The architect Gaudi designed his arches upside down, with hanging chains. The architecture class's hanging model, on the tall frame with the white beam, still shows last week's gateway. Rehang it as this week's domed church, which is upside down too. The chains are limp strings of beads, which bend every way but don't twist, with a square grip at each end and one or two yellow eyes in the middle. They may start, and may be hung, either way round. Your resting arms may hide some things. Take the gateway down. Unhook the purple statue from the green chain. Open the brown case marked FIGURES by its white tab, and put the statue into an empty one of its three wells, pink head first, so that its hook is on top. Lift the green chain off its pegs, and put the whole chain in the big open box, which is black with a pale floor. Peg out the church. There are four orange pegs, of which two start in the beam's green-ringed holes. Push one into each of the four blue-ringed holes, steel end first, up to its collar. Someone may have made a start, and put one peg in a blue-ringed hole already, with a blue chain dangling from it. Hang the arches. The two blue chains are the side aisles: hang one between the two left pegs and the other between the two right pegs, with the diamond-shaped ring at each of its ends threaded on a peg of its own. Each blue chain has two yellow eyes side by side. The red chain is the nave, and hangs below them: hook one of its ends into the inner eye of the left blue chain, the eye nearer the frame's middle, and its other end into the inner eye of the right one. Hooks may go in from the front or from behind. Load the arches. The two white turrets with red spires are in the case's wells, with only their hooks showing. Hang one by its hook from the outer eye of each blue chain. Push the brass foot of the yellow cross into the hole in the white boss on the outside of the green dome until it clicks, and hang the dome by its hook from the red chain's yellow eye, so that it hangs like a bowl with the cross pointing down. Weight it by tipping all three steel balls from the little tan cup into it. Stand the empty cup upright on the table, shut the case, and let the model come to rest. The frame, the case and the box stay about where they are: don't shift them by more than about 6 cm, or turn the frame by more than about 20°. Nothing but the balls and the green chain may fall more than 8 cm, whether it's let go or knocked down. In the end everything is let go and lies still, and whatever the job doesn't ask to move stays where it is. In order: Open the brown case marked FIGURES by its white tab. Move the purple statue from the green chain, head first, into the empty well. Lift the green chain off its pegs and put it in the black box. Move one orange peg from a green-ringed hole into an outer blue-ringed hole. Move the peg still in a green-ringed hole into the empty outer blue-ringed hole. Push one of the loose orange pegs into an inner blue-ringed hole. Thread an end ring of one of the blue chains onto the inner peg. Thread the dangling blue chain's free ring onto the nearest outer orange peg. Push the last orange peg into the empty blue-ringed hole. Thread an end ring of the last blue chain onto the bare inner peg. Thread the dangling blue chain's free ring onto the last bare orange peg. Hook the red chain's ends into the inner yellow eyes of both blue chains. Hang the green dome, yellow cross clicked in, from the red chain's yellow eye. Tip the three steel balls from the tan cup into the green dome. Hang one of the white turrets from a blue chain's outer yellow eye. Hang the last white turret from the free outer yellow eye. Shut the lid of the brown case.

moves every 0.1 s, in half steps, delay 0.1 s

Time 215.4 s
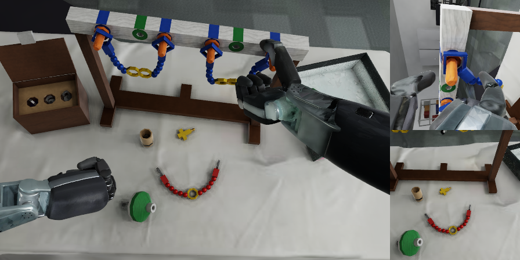C566 R538608333487519597509598482062e585567253 L467641290520579558595500468023e390607241

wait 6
R499502490
R499504481
R502502473
R501500470
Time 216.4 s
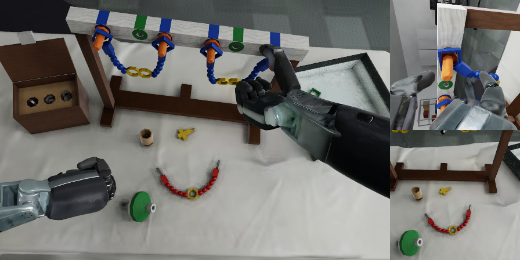C566 R538609331487520597509598482063e586567252 L467641290520579558595500468023e390607241

R499498465
R500496461
R500494456
R499492453
